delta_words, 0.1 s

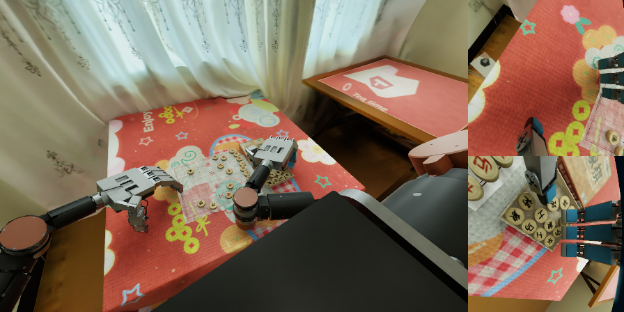R 151 585 513, 20 98 -3, -87 17 -45, 23, tips -99 -67 135, -93 -102 130, -67 -118 126, -41 -133 122. L -279 581 305, -19 97 -15, 10 17 98, 145, tips -104 36 147, -159 208 125, -127 221 126, -95 234 127. Base. Head -32 46. Camera 613, 0 71 70, 100 0 0

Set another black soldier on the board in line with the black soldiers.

R left 2 down 1 near 1 tipleft 1 open 4i500500500m500500500r500500500 L right 0 tipaway 0 close 1t499500500i500499500m500500500r500500500 B500500500
